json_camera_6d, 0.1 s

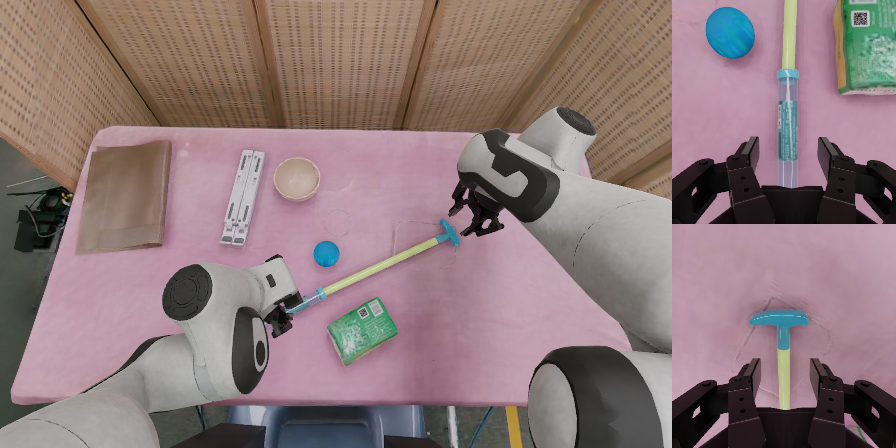R 288 -7 836, -25 47 85, 42 84 -34, 44. L -114 166 755, 21 25 94, 45 83 -32, 52. Camera 879, 2 -37 -93
{"right": {"position": [0.288, -0.007, 0.836], "rotation": [0.874, -0.269, 0.405, 0.417, 0.843, -0.340], "gripper": 0.044}, "left": {"position": [-0.114, 0.166, 0.755], "rotation": [0.866, -0.496, -0.062, 0.452, 0.831, -0.323], "gripper": 0.052}}

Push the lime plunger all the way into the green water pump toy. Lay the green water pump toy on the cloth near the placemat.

{"right": {"position": [0.288, -0.006, 0.838], "rotation": [0.873, -0.268, 0.408, 0.418, 0.843, -0.340], "gripper": 0.044}, "left": {"position": [-0.113, 0.166, 0.756], "rotation": [0.866, -0.496, -0.062, 0.452, 0.831, -0.323], "gripper": 0.052}}
